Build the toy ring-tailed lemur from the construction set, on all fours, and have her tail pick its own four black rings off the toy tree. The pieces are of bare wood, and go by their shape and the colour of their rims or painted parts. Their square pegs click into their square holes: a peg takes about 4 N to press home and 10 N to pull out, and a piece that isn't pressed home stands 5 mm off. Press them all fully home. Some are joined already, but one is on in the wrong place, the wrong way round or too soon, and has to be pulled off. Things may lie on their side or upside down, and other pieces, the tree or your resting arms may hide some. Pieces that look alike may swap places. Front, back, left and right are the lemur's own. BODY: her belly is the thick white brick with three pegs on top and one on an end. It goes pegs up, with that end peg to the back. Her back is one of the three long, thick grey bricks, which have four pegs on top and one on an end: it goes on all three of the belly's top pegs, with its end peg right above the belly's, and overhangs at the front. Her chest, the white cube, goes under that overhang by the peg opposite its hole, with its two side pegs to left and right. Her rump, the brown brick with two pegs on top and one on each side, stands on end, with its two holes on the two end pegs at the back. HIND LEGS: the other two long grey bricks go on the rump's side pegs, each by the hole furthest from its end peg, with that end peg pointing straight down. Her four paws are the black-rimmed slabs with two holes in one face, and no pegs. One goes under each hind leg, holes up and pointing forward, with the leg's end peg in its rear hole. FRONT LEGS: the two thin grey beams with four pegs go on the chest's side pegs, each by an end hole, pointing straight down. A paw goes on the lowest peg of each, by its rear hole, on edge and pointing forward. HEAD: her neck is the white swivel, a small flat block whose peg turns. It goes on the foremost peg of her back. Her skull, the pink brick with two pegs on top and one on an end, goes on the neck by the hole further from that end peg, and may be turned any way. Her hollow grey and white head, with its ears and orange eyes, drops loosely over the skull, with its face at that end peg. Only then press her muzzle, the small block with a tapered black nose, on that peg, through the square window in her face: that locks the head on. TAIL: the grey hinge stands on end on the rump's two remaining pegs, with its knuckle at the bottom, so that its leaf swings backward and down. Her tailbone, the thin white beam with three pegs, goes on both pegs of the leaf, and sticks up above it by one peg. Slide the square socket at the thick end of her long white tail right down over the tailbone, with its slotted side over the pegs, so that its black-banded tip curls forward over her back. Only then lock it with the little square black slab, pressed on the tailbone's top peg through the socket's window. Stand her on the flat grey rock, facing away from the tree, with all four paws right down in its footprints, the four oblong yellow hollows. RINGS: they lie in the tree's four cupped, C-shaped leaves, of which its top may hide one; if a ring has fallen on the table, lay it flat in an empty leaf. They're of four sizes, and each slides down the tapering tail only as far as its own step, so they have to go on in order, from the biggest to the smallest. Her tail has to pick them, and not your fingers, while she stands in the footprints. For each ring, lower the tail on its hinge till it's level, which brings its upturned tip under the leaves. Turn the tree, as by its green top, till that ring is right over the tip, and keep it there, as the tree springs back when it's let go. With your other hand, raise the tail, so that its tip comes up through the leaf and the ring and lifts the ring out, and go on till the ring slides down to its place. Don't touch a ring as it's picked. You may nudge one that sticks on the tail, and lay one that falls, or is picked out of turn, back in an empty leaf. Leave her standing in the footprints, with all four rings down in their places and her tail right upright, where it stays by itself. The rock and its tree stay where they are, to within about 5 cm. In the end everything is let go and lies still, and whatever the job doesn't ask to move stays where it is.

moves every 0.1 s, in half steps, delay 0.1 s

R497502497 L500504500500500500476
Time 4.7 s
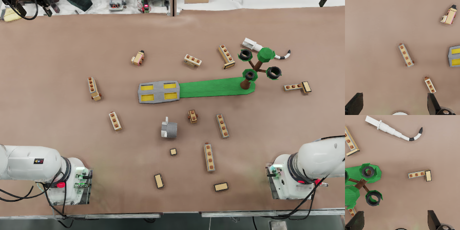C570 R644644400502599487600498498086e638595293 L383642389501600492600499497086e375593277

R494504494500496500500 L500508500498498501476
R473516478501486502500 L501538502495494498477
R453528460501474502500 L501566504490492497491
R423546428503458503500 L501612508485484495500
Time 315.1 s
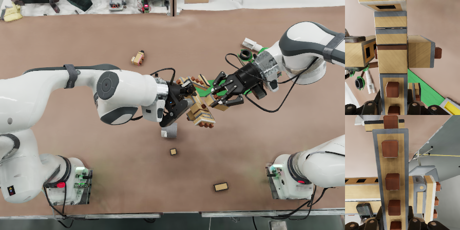C570 R532668319418539458540486410031e645594254 L518676329559575529435566461031e378593271

R491498499
R491498499
R491498499
R491498499
R494498500
R496498499
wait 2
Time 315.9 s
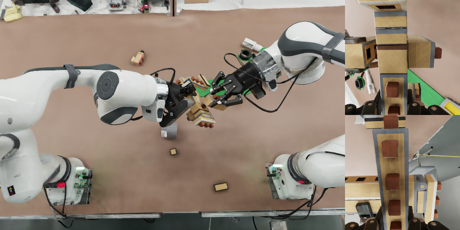C570 R531667319419540457541487410031e645594254 L518676329559575529435566461031e378593271

hold
R497504499
R495506498
R495506498
R497504497
hold
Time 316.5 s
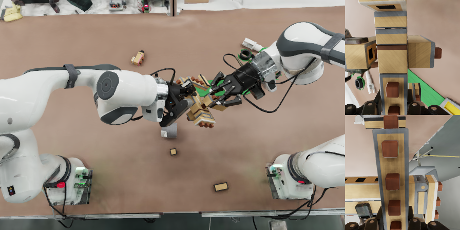C570 R531668319419540457541486410031e645594254 L518676329559575529435566461031e378593271

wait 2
R499504498
R497506497
R499506496
R499506496
R501504497
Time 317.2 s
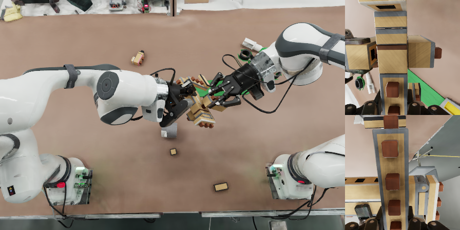C570 R530668319419540457541486410031e644594255 L518676329559575529435566461031e378593271

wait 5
R501504497
R499506498
R499506496
R498508494
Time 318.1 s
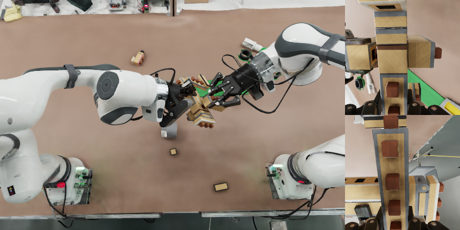C570 R530668319419540457541487410031e644594255 L518676329559575529435566461031e378593271

R498508494
R498508494
R498508494
R497508492
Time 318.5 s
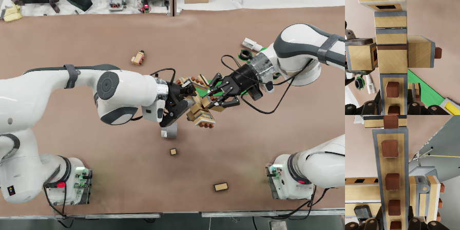C570 R529669318419540457541487410031e644594255 L518676329559576529435565461031e378593271

R498508494
R498508494
R498506494
R498506494
R498506494
R498506494
R498506494
R498506494
R498506494 L500496500
R498506494 L501496502
R498504494 L501494502
R498504494 L501494502
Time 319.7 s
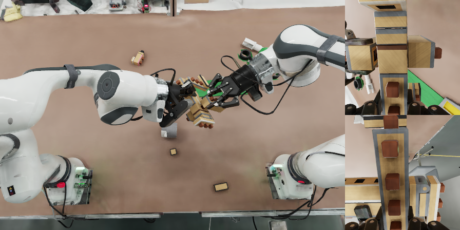C570 R529669318418539458540487409031e644594255 L518677328558576529435565461031e378593271

R498504494 L501494502
R501506491 L501494502
R502508489 L499492504
R502508489 L499492504
R502508489 L499492504
R502506489 L499492504
R502506489 L499492504
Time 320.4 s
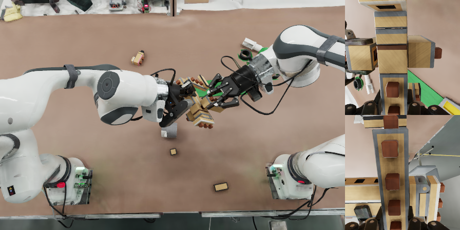C570 R529670318418539458540487409031e644594255 L518677328558576529435565461031e378593271

R502506489 L499492504
R502506489 L499492504
R502506489 L499492504
R502506489 L499492504
R505508485 L499492504
R506510483 L498490507
R506510483 L498490507
R506510483 L498490507
R506510483 L498490507
R506510481 L498490507
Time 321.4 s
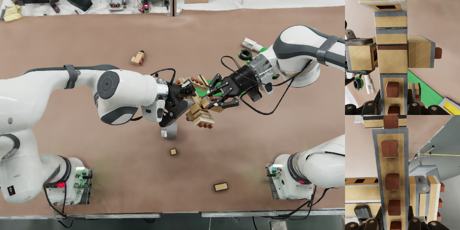C570 R529670319418539458540487409031e644594255 L518677329558576529435565461031e378593271

R506510481 L498490507
R508510480 L499490504
R507510478 L499490503
R508508480 L500492500
R511508483
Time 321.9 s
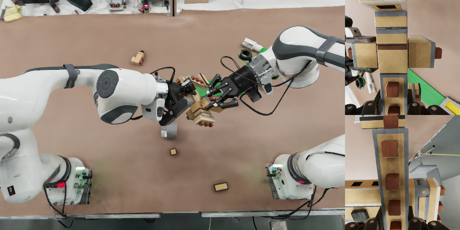C570 R528670318418539459540487409031e644594255 L518676330559575529435566461031e378593271

R511508483
R508508486 L497500499
R503506490501496497490 L500500500
R498510490501494496490 L505492502499500498490
R492514490502494495490 L511484507501498496490
R491518488502492493490 L516478509502498493490
R491522486500492494490 L520472514501496491490
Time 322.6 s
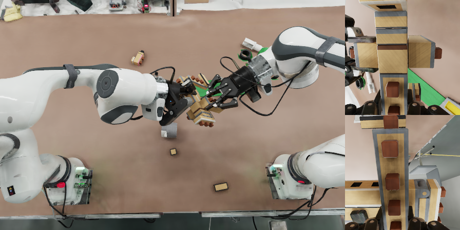C570 R528670318418539459540488409031e644594255 L518676329559575529436566461031e378593271

R492524484500492494490 L523466515502496489490
R491526482499490492490 L528462518502496487490
R491528480499490492490 L530458519502496487490
R490532478499490492490 L533452520503494484490
R489534474499490492490 L536448523502494482490
R488536473498488490490 L541442524501494480490
R488536473498488490490 L541442524503494480490
R488536473498488490490 L541442524504494482490
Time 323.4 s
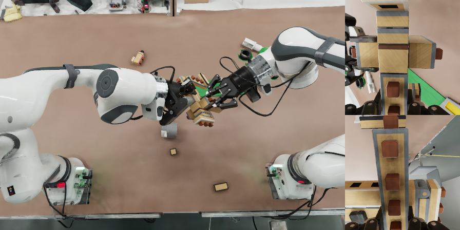C570 R528670318418539459540488409031e644594255 L518676330559575529436566460031e378593271

R488536473498488490490 L541442524504494482490
R488536473498488490490 L541442524504494482490
R488536473498488490490 L541442524504494482490
R488536473498488490490 L541442524504494482490
R488536473498488490490 L541442524504494482490
R488536473498488490490 L541442524504494482490
R488536473498488490490 L541442524504494482490
R488536473498488490490 L541442524504494482490
R488536473498488490490 L541442524504494482490
R488536473498488490490 L541442524504494482490
R488536473498488490490 L541442524504494482490
R492530477499490492490 L532454518503496486490
R493524481500490494490 L526464514502498489490
R495520485500492494490 L521472511503498490490
R496516489498492494490 L516478509502498493490
R496516489498492494490 L516478509502498493490
R497512492499494496490 L513482506502500495490
R501508496499494496490 L510488505
R503504497499494496490 L507492502502500499490
R504500501 L503498501
R508496504499496498490 L499502498503502501490
R508496504
R508496504
R508496504
R508496504
R508496504
R508498504
R506500504 L499504498
R505500502 L497506499
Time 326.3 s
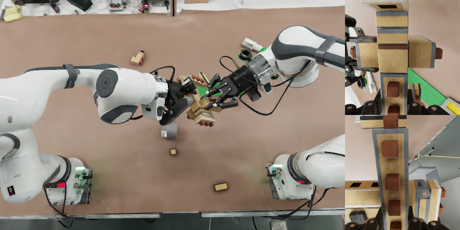C570 R528670318418540458541488410031e644594255 L518675330560575529436566461031e378593271

R503500503 L497506499
R503500503 L497506499
R503500503 L497506499
R503500503499500498528 L497506499
R503500503499500498528 L497506499
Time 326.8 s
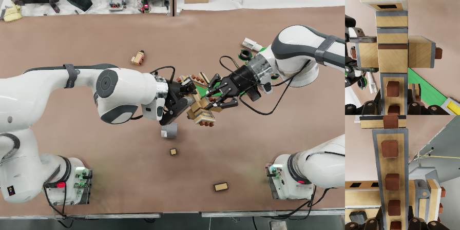C570 R528670318419540458541488410031e644594256 L518675330560575529436566461031e378593271

R503500503499500498528 L497506499
R502498506497500499519 L497506499
R502496506497502499507 L497506497
R500496506 L497506497
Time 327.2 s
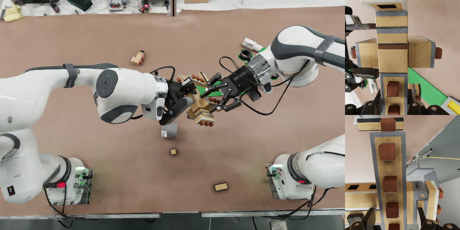C570 R528670318419540457542488410059e644594256 L518675330560575530436566462031e378593271

R500494506 L497506497
R500494506 L497506497
R500494506 L497506497
R500494506 L497506497
R500494506 L497506497
R500494506 L499506496
R500494506 L499504496
R499496504 L499504498
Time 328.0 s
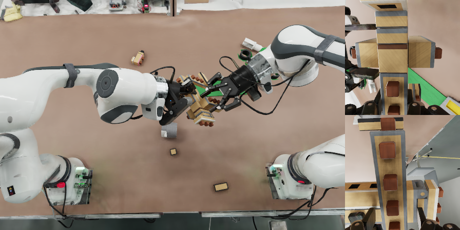C570 R528670318419540457542487410059e644594256 L518675330559575529436566461031e378593271

L499504498
L499504498
hold
L499504498
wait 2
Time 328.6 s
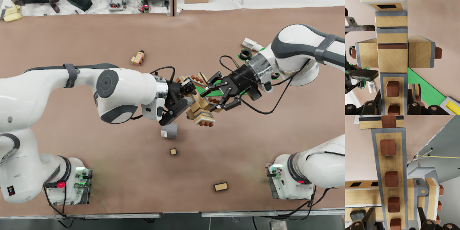C570 R528670318419540457541487410059e644594256 L518676330559575529435566461031e378593271

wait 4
R502500499
R504498501
R518492508
R531484514
R554474521503498501500
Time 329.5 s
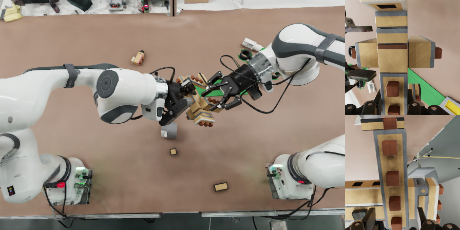C570 R529670319419541457541487410059e643594256 L518676330559575529435566461031e378593271

R572466523503496501500
R590474497509490497526
R600482470515484495526
R609502424526474490525
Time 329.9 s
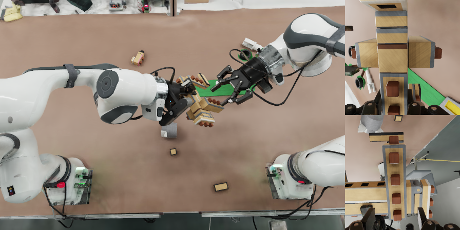C570 R540668323422543454545486412067e645594255 L518676330559575529435566461031e378593271

R615518390532464488512
R618536363538458488500
R622550351543454491500
R609568350546450492500
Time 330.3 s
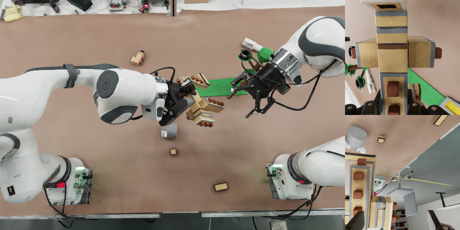C570 R556671310438556446561491421086e649598244 L518676330559575529435566461031e378593271

R594584349549444493500
R568608348550438492500
R550624350552432492500e579604390
R530640359550430492500e579592420
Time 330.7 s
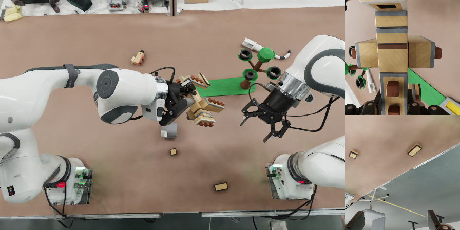C570 R570682289459572444581500441086e657607228 L518676330559575529435566461031e378593271

R518650374551430494500
R490656397548432497500
R463656409543434501500
R443658419539436501500
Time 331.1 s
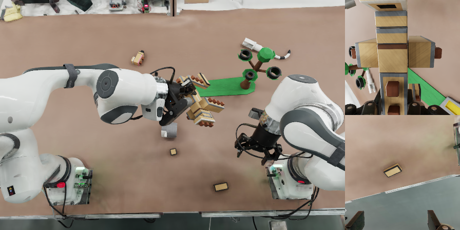C570 R572704271485587453596502473086e663614222 L518676330559575529435566461031e378593271

R430660425532436499500e413420572
R430656430522440496500e365404585
R430650432515444495500
R440620441503458497500
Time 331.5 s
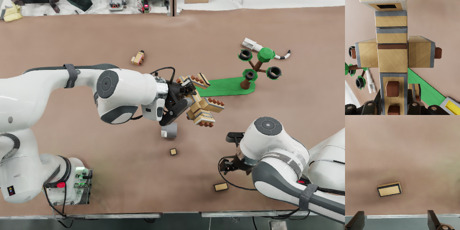C570 R564727262500597474600501504086e658609227 L518676330559575529435566461031e378593271

R450594450496470499500
R465558468488484502500
R477534485491490503500
R488516496493494505500
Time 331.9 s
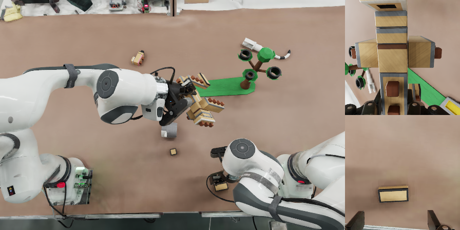C570 R558741254507597476598497517086e639600238 L518676330559575529435566461031e378593271

R494508502498494505500
R498504505502494506500
R498504507502494506500
R498502507502494506500
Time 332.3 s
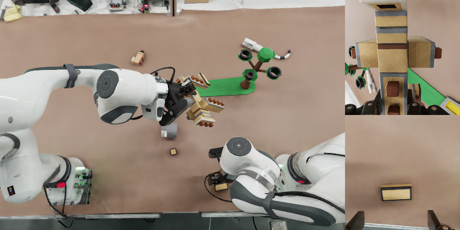C570 R557742253507596473598498518086e635598241 L518676330559575529435566461031e378593271

R498502507502494506500
R498502507502494506500
R499504509502494506500
R501504508502494506500
R501504508501496504500
R502504506
R502504506
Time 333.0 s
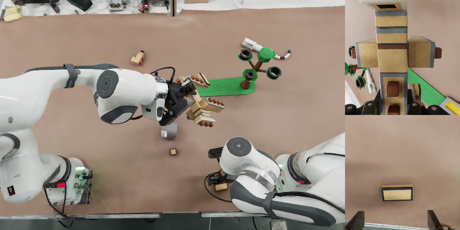C570 R557742254507596474598498519086e635598241 L518676330559575529435566461031e378593271

R502504506
R502504506
R502504506
R502504506
R504504505
R506504504
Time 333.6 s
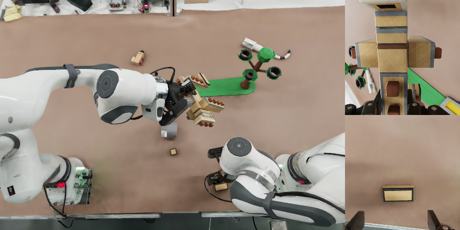C570 R556742254506596474598499520086e635598241 L518676330559575529435566461031e378593271

R505504502
R505504502
R505504502
R505504502
R505504502
R505504502
R504502501
hold
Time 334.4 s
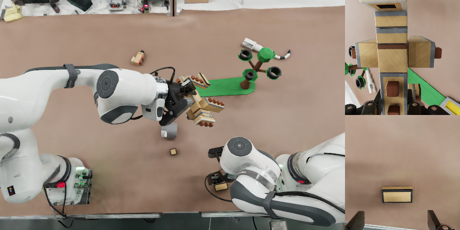C570 R557742255506596474598499520086e635598241 L518676330559575529435566461031e378593271

hold
hold
R497522492
R498548488
R500564483
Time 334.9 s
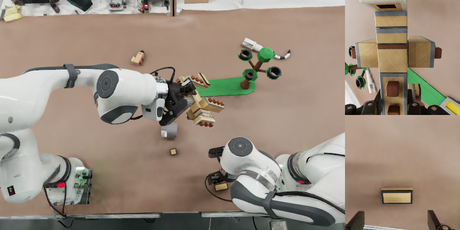C570 R557744255505597476598500520086e634598242 L518676330559575529435566461031e378593271

R500566477
R497556474490506497500
R493536475490506497500
R490526474489506498500
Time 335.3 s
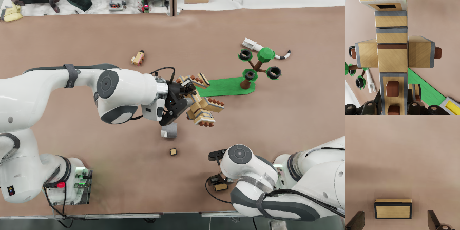C570 R558753255505598479598500522086e624596252 L518676330559575529435566461031e378593271

R491520476490504497500e453502547
R492518473491504499500e469510490
R495520470491504499500e478518434
R502522476e484520393
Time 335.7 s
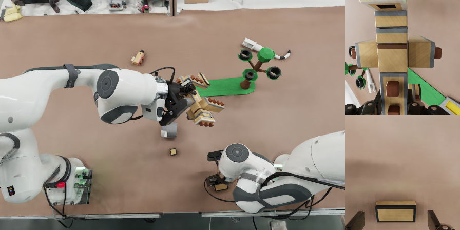C570 R557756253504597475598501520086e617595268 L518676330559575529435566461031e378593271

R503526480e490522355
R500528483e492526333
R497524486e498526326
R495522487e500526325
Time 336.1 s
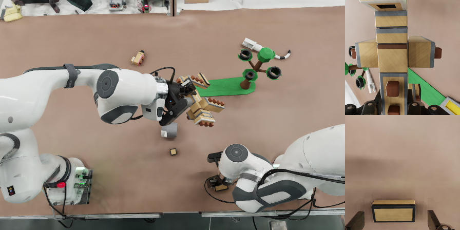C570 R558758252505596474598500520086e614596271 L518676330559575529435566461031e378593271

R492520490e501528327
R491518493e503526333
R487516494e505526339
R486512497e507524344
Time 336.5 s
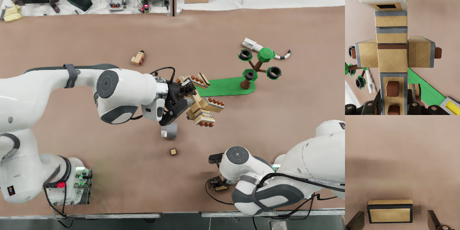C570 R559759251505597474598500519086e613596268 L518676330559575529435566461031e378593271

R483508495e510524352
R483504495e513522359
R483502495e516520369
R480500497e516520381
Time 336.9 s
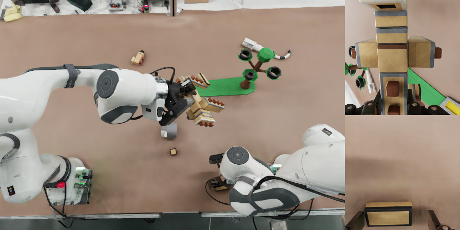C570 R560761250506596474598499519086e612597263 L518676330559575529435566461031e378593271

R472496500e517518396
R466494500e515516414
R470494498e510514435
R477498502e504512454
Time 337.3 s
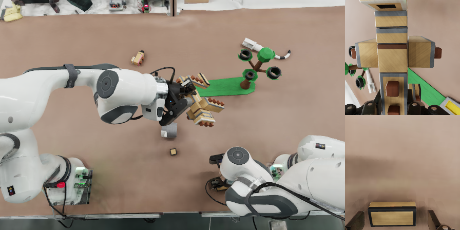C570 R560761250505597474598500519086e613598254 L518676330559575529436566461031e378593271

R484498502e501510468
R486498503e501508474
R485496501e501506478
R487496498e501506478
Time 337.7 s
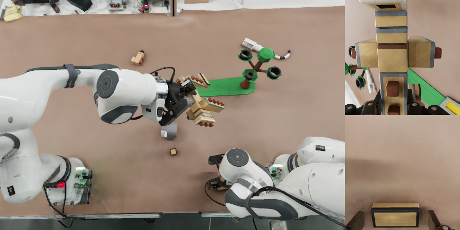C570 R559761251505597476598500519086e614598252 L518676330559575529436566461031e378593271

R487496498e502506476
R486496497e502506476
R486496497e502506476
R487496498e502506476
R487496498e502506476
R487496498e502506476
R489496498e502506476
R488496496e502506476
R489498498e502506476
R491498499e502506476
R491500499e502506476
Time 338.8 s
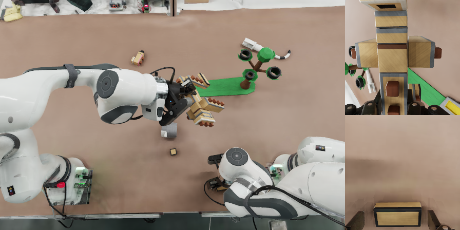C570 R558761250505597475598500519086e614598252 L518676330559575529436566461031e378593271

R492500501
R492500501
R492500501
R492500501
R493498498
R493500498
R495500498
R497500497
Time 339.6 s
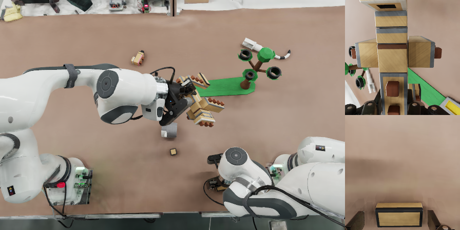C570 R558761250505597475598500519086e613599251 L518676330559575529436566461031e378593271

hold
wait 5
R497500499500500500460
R499500498500500500460
R501500497500500500460
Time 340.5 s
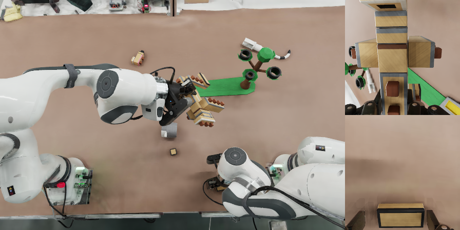C570 R557761251505597475598500519076e613599251 L518676330559575529436566461031e378593271

R501500497499500498460
R501500496499500498460
R501500497500500500460
R501500497500500500460
